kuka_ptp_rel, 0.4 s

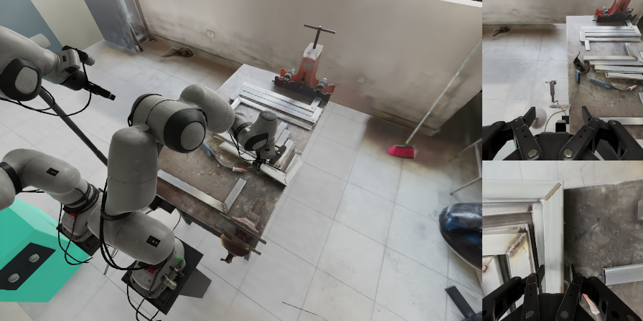R joints 6 34 -19 -114 18 144 71, 580 -353 37, -3 0 -100, -99 14 2, 55. L joints 8 -64 5 -162 -2 127 11, 351 266 411, 50 -1 -86, 0 -100 0, 89. Camera 1 -559 971, 49 28 -83, 49 -87 0

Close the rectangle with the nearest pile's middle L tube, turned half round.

R: PTP_REL {A1 -0.01, A2 0.37, A3 0.06, A4 0.16, A5 0.18, A6 0.12, A7 -0.07}
R: GRIP(54.7)
